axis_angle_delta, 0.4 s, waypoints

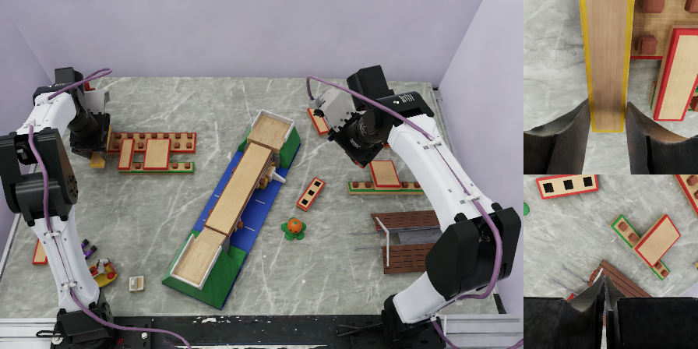R 325 -224 202, 36 14 -92, 72 -67 18, 0. L 443 385 47, 27 -2 -96, -1 -100 2, 31. Camera -189 9 974, 52 -4 -85, -2 -100 3

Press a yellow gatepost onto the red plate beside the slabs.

right position: 0.0 0.1 0.0; rotation: 0.21 0.45 0.87 0.4
left position: 0.0 0.0 -0.4; rotation: -0.43 0.85 0.30 0.2; gripper: 0.0
